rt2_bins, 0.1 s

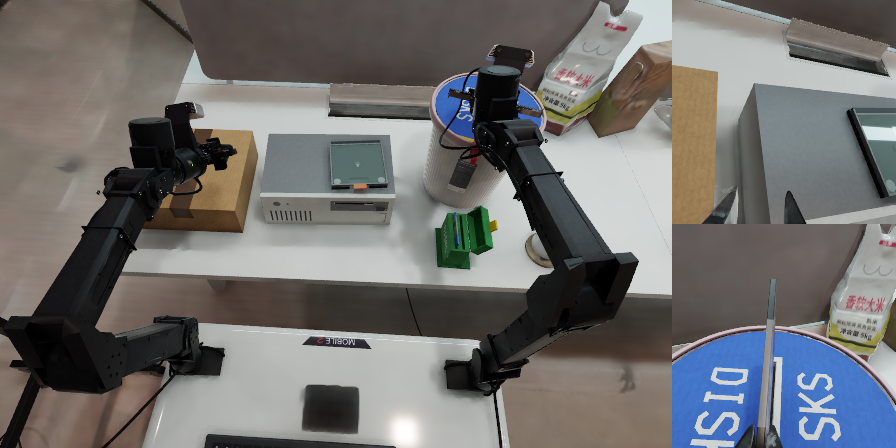R 481 -291 346, 90 -31 -31, -32 -95 1, 3. L 363 253 265, 81 -31 -50, -13 -92 36, 23. Camera -186 -9 864, 54 3 -84, 6 -100 1

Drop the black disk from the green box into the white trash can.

0 128 128 126 128 128 128 255 128 128 128 128 128 128 185
